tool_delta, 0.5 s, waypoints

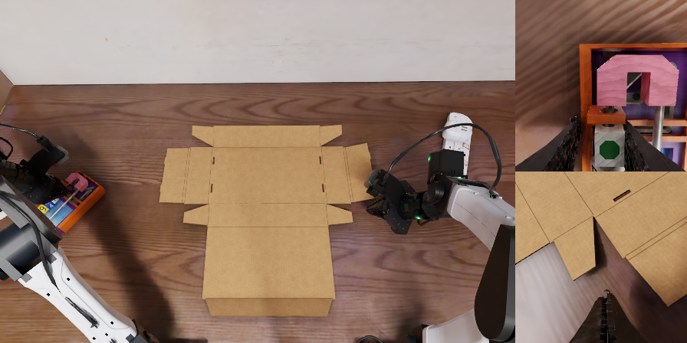R 257 759 330, -52 81 28, 51 3 86, 0. L -498 775 395, 20 95 26, 83 -2 -56, 30. Camera 818, -1 87 50, 100 1 0

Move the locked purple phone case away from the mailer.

R496496501500498499500 L497495503501502498470
